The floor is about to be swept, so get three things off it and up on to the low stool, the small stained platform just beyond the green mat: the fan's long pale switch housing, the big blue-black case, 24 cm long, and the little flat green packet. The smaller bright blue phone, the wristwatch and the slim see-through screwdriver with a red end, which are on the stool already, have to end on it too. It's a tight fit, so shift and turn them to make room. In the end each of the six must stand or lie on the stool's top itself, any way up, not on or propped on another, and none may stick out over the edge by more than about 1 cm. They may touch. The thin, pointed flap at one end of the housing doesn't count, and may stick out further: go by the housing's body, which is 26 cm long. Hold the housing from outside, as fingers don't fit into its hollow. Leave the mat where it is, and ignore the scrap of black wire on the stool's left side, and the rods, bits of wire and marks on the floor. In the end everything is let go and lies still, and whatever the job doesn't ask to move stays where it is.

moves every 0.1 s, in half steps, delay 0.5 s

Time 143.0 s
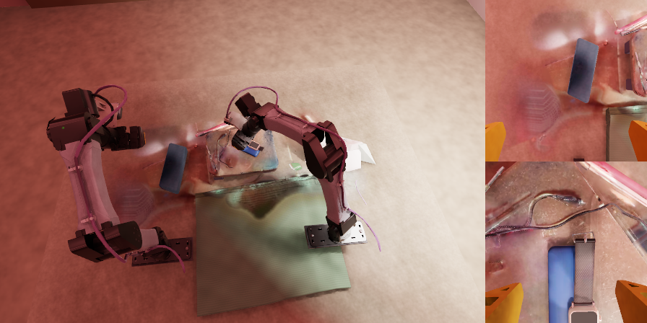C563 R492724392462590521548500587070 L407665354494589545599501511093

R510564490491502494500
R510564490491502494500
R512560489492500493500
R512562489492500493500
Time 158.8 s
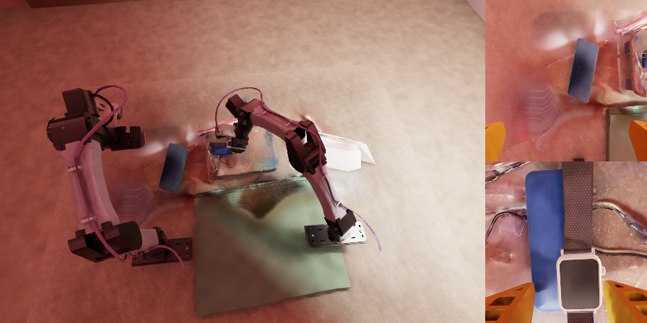C563 R486735387465593495496504600051 L407665354494589545599501511093

R493490510506500505500
R493490510506500505500
R493484510506500505500
R493478510506500505500
R492480513506500505500
R492482513506500505500
R492482513506500505500
R492482513506500505500
R492482513506500505500
R492482513506500505500
R492482513506500505500
R492482513506500505500
R492482513506500505500
R492482513506500505500
R492466513506500505500
R492450513506500505500
R492454513506500505500
R491458514506500505500
R496468511505500504500
R497472510
R497472510
R494472509
R496472508
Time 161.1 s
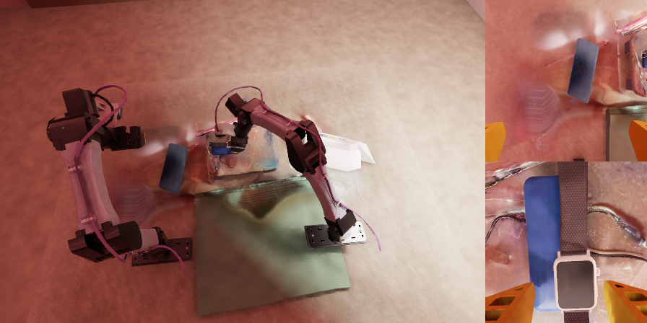C563 R485733388464593496496502600051 L407665354494589545599501511093

R497472510
R496472511
R497472510
R496472508
R499480506
R501484504
R501488502
R501490502
R501492502
R501492502
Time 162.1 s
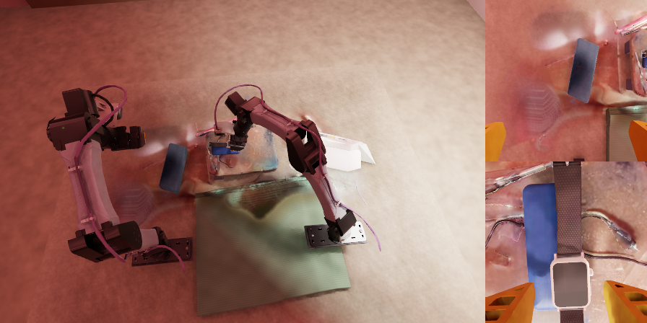C563 R485731389463593497496501600051 L407665354494589545599501511093

R501492502
R501492502
R501492502
R501492502
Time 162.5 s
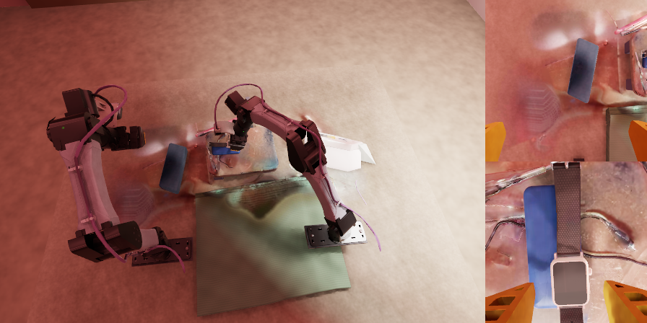C563 R485731389463593497496501600051 L407665354494589545599501511093

R500494500
R500496500
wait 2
R500504500
R500504500
R500504500
hold
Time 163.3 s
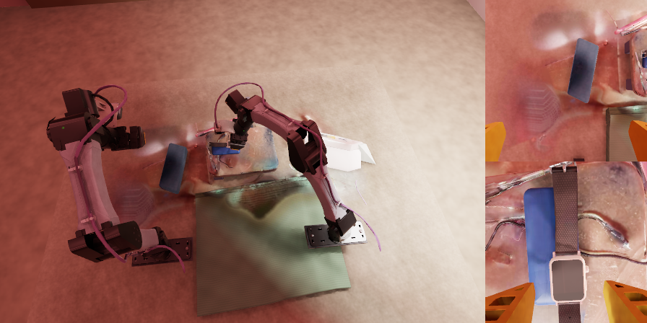C563 R485729390462593498496500600051 L407665354494589545599501511093

R500508500
R500512500
R502516499
R502520499
R502524496
R502526496
R500524500
R497520502
R497518502
R498518501
R498518501
R498516501
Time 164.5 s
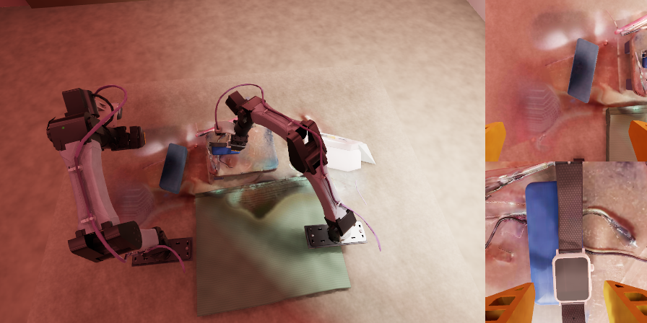C563 R486731389463593497496502600050 L407665354494589545599501511093

R498516501
R498514501
R498508501
R498504501
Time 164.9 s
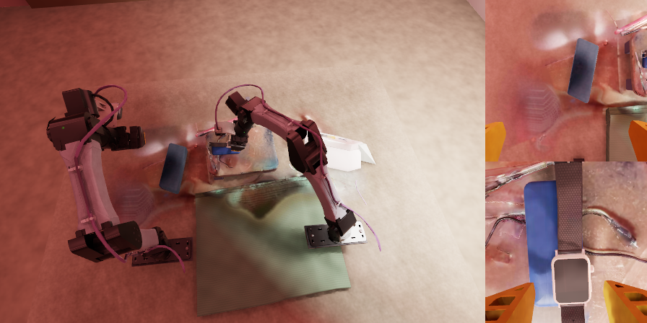C563 R485732389463593497496501600050 L407665354494589545599501511093

R500504500
R502504499
R502504499
R502504499
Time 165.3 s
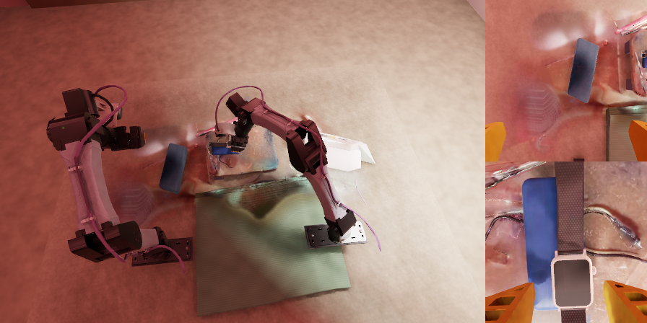C563 R485733389463593498496501600050 L407665354494589545599501511093

hold
hold
hold
hold
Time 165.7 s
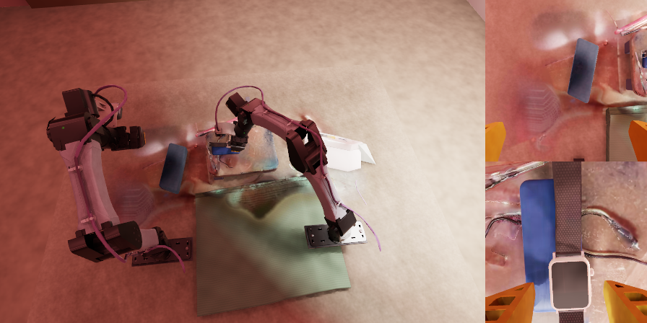C563 R485733389463593498496500600050 L407665354494589545599501511093

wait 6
R500504500
R499506498
R499506498
R499506498
R499506498499500498465
R499506498499500498465
R499506498499500498480
R499506498499500498484
R499506498499500498484
R499506498499500498484
R504490499
R507474500
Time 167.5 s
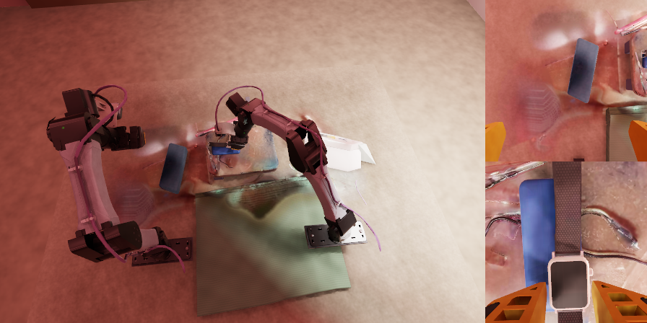C563 R485733389463593498496500600032 L407665354494589545599501511093

R527462499
R549454498500498500490
R573450500501496502490
R594446494501494502490
R595450493502492503490
R586454490505490506490
R570462487506488508490
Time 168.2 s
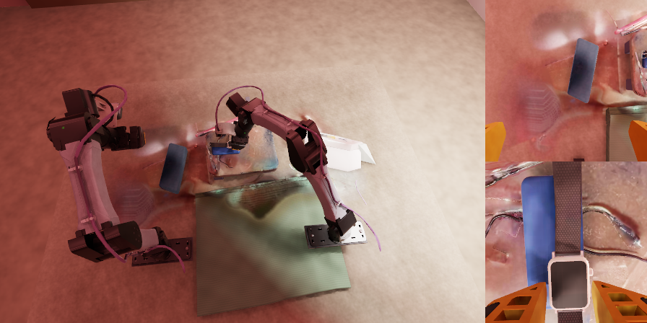C563 R487733389463593497495501600032 L407665354494589545599501511093

R559468488506488511490
R545470496507488512490
R537470499508490514490
R530472500509490516490
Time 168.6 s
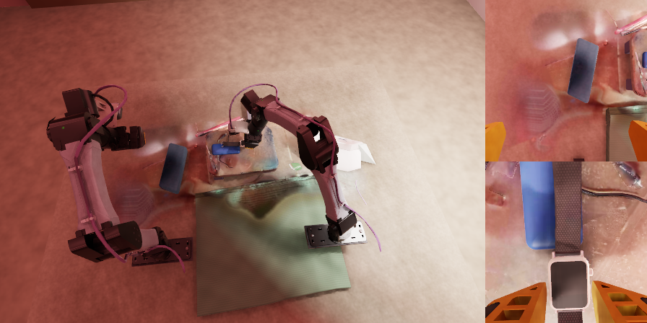C563 R503732390467594495496503600032 L407665354494589545599501511093

R523472497508492514490
R507466500508492514490
R501468502509494516490
R500470500508494514490
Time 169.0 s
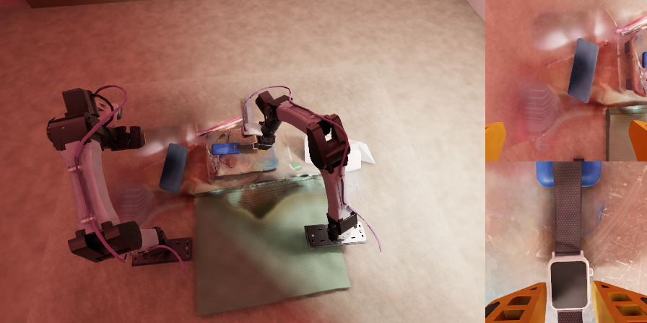C563 R515734388469595493492505600032 L407665354494589545599501511093

R502470499508496514490
R500472500507498512490
R500478500506498511490
R500480500506498511490
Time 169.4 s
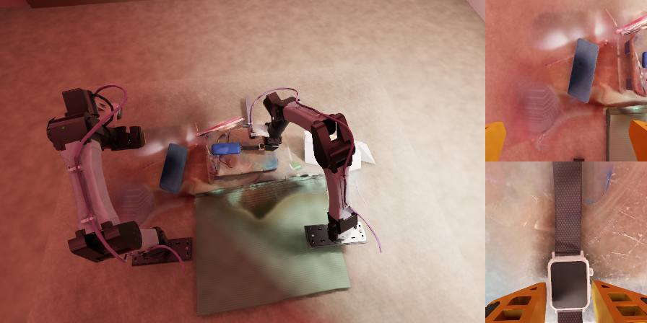C563 R519736388468595493490504599032 L407665354494589545599501511093

R499486498504500509490
R499490498506500508490
R499490498505500506490
R499490498504500505490
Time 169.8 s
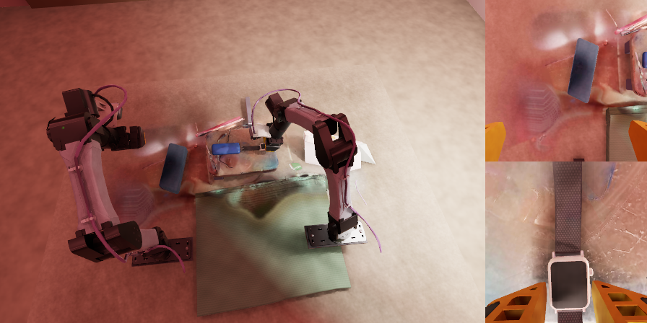C563 R520736388467594493489503599032 L407665354494589545599501511093

R499490498
R500490497
R500490497
R500490497
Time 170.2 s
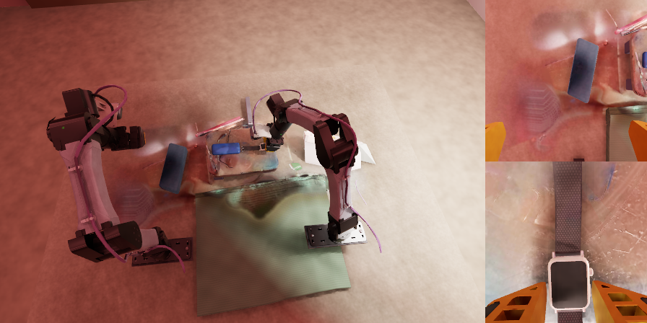C563 R520736388465593494488502599032 L407665354494589545599501511093

R499490498
R499490498
R499490498
R499490498
R499490498
R499490498
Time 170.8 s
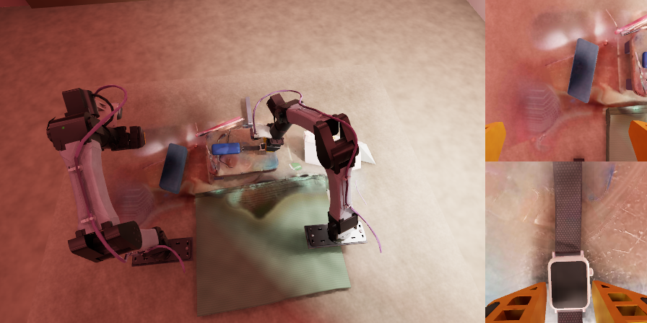C563 R520736388464593495488501599032 L407665354494589545599501511093

R497490500
R497490500
R497492500
R497494500
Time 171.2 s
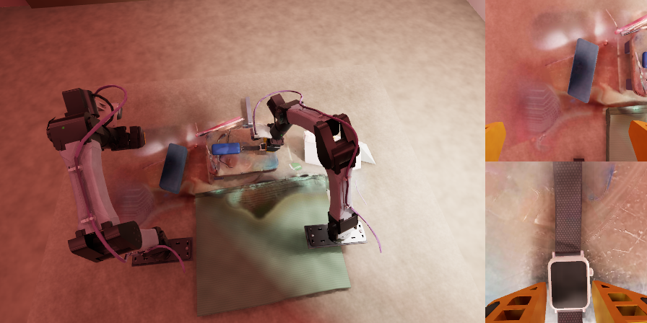C563 R520736388464593495488501599032 L407665354494589545599501511093

R499496498
hold
hold
hold
hold
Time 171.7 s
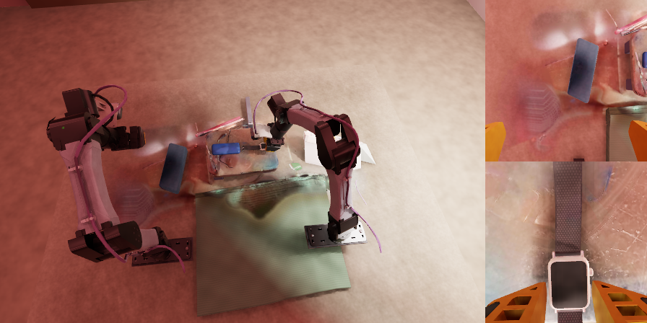C563 R520736388463593496488500599032 L407665354494589545599501511093

hold
hold
R498498504
R498502504
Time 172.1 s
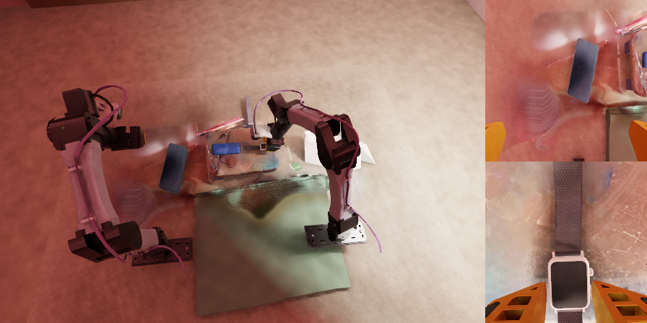C563 R520735387463593495488501599032 L407665354494589545599501511093

R498504504
R498504504501500502519
R498504504501500502519
R498504504501500502515
R500504503
R500504503
R500504503
